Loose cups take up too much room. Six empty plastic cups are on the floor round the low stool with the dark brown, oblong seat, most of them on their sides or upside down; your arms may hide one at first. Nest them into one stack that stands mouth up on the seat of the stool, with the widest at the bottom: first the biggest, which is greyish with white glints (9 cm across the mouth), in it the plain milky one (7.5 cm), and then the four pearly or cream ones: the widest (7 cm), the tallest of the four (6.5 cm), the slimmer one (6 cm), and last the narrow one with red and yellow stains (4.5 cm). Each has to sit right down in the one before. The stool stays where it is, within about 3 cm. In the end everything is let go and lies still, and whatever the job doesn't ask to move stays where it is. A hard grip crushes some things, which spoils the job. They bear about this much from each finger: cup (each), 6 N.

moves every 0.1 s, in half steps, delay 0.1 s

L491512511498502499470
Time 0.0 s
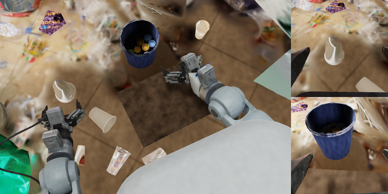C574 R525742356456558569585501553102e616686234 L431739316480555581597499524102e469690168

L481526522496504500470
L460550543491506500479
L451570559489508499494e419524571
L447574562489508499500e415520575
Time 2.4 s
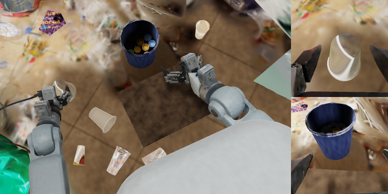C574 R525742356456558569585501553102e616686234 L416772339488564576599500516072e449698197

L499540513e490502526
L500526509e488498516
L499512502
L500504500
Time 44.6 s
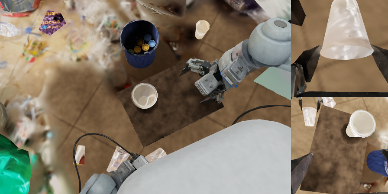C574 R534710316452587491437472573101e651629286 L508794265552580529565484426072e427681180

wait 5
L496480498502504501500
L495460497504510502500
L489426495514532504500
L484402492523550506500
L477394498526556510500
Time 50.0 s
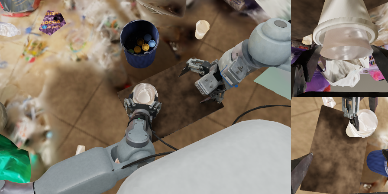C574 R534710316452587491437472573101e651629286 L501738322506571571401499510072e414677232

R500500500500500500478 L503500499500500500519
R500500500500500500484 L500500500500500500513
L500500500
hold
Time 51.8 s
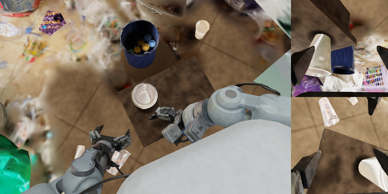C574 R509741290444583497437461567080e638667273 L475745292518580557402510517090e394649202

R436568442502492492500 L417570411489496504500
R436568444502492490500 L415570412490496507500
R434568448503490488500 L417572407490496507500
R433568449502488486500 L417572407490496507500
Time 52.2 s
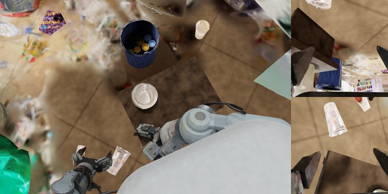C574 R496755280450587496431463563080e622683271 L459759275514584552401509514090e393639191

R432570456506486477500 L418576405492494507500
R432570460509484471500 L420576406492494507500
R443558465511486467500e361554500 L426576411491494509500
R459550474515488463500e364540495 L429572424495492511500
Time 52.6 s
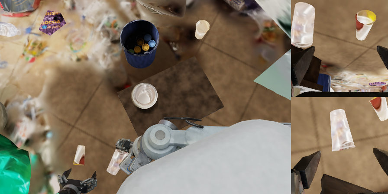C574 R483768271467594497420473554080e599696272 L444773257509587549401505509090e393636187

R473532477510492474500 L452556447497494507500
R487516490505494489500e458504514 L475528473e505510494
R499512497506496492500 L484518488498498504500
R497504497503498493500 L489512495
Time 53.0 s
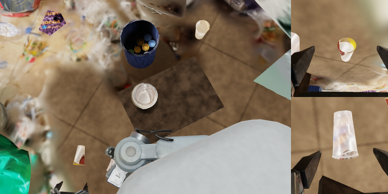C574 R479774268482598502414483548080e582701273 L436782248504588547400501506090e394638186

R495500496 L493506497
L497500503
L497500503
L497500503
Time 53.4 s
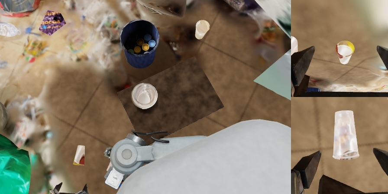C574 R478774268484599503413484547080e580701274 L435783247503588547400500506090e394639186

L497500503
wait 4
R501510503
R501520507
R504540515
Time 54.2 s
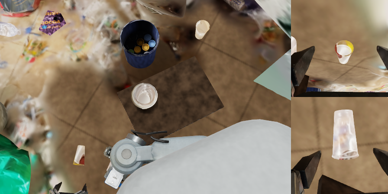C574 R478775268484599503413484547080e580701273 L435783248502588547400500505090e394639186

R505554522e507502481
R510560527e506502483
R507560523
R508556521
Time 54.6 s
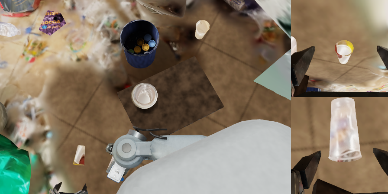C574 R478785273484599503413484547080e580701271 L435783248502588547400500505090e394639186

R507552519
R505538513
R505524509
R500510504
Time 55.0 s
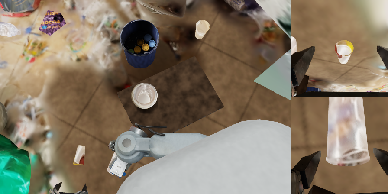C574 R480794276484599503413484547080e579701271 L435783248502588547400500505090e394639186

R499502502
hold
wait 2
R497500501499500502495
R497500501499500502495
